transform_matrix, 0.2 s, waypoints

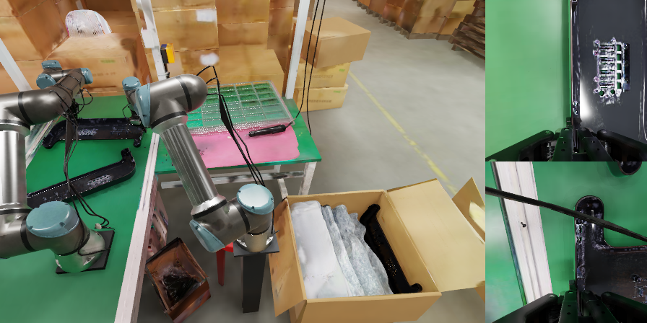R 669 184 811, 21 9 -97, 9 99 11, 4. L 790 572 812, -12 1 -99, -99 9 12, 4. Camera -503 -207 1670, 71 -8 -70, -11 -99 0
right matrix: -0.973 0.090 0.210 0.669 0.111 0.990 0.090 0.184 -0.200 0.111 -0.973 0.811; gripper: 0.004
left matrix: -0.093 -0.989 -0.117 0.790 -0.996 0.093 0.008 0.572 0.003 0.118 -0.993 0.812; gripper: 0.004

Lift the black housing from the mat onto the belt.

right matrix: -0.973 0.090 0.211 0.669 0.112 0.990 0.091 0.184 -0.200 0.112 -0.973 0.810; gripper: 0.000
left matrix: -0.095 -0.988 -0.119 0.790 -0.995 0.095 0.009 0.572 0.002 0.119 -0.993 0.812; gripper: 0.000
